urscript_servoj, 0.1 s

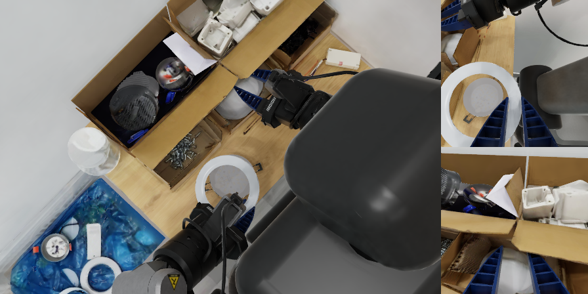R joints 34 -16 26 -117 46 10 -44, 304 -140 108, 90 19 -40, 20 -98 0, 35. L joints 10 55 -30 -132 -103 -55 -35, 125 53 141, -9 -77 -64, -98 -3 18, 18. Camera 131 118 1226, 10 -11 -99, -73 -68 0
servoj([0.5893, -0.2715, 0.4526, -2.0343, 0.8022, 0.1709, -0.7677]) # right
rq_move(169) # right
servoj([0.1720, 0.9613, -0.5179, -2.2965, -1.8005, -0.9634, -0.6097]) # left
rq_move(209) # left

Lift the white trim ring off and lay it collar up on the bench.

servoj([0.5692, -0.3080, 0.4893, -2.1161, 0.7862, 0.2658, -0.7616]) # right
rq_move(165) # right
servoj([0.1727, 0.9613, -0.5179, -2.2964, -1.8018, -0.9630, -0.6093]) # left
rq_move(255) # left
